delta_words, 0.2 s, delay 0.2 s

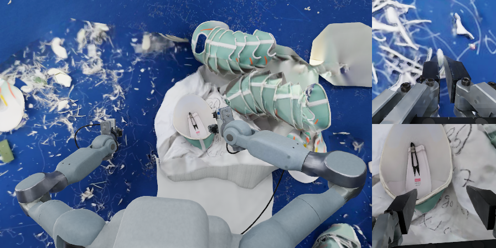R 145 1267 408, -13 91 40, 95 1 30, 60. L -357 1494 460, -4 85 53, 100 0 7, 8. Camera 1529, 1 95 31, 100 -1 0

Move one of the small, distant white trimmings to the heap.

R right 0 tipaway 0 open 1 L left 19 down 5 near 18 cw 2 close 8
